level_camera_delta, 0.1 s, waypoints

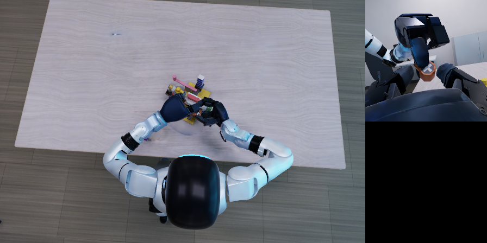R 49 799 227, -97 -25 -3, -7 18 98, 33, tips -18 69 128, -17 110 126, -51 51 54. L 35 792 223, 59 77 25, 75 -63 20, 25, tips 2 66 126, 3 98 131, 43 43 56. Camera 996, 0 97 23, 100 0 0

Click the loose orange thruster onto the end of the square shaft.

R500500499500499499467t501506499i501496499m500500500 L500500500500500501475t500500500i500500500m500500500
